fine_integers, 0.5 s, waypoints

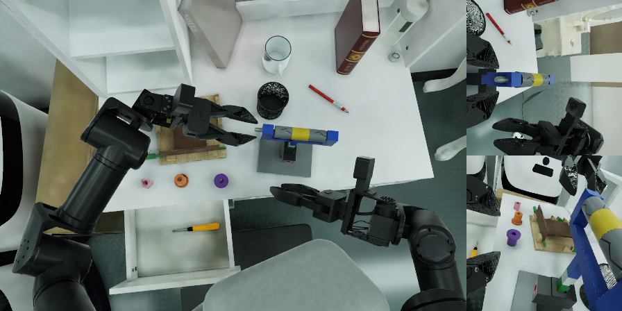R 280 -83 154, 43 73 -54, 14 -64 -75, 52. L 418 -29 230, -19 -92 -34, -98 20 0, 32. Camera 201 41 1003, 20 -2 -98, -10 -99 0
28011,-8333,15386,-21932,720,-5783,5185,41808,-2858,22961,12792,-15682,8970,3200

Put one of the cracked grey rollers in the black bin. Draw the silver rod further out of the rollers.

31108,-13970,21050,-19615,7920,-6065,5232,41794,-2864,22957,12782,-15681,8961,3174
